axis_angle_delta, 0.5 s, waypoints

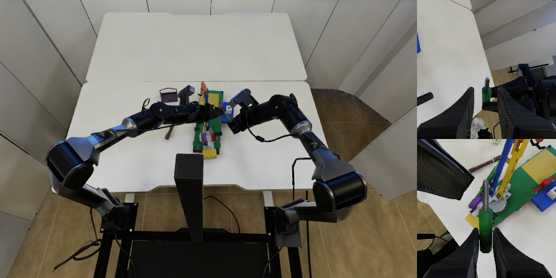R 272 -102 266, 25 54 -81, 78 -61 -17, 13. L 289 -43 299, 39 -82 -43, -24 -54 80, 24. Camera -198 -17 968, 50 0 -87, 3 -100 2

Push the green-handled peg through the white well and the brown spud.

right gripper: 0.0
left position: 0.9 -1.7 -0.8; rotation: 0.58 -0.57 -0.59 0.9; gripper: 2.4
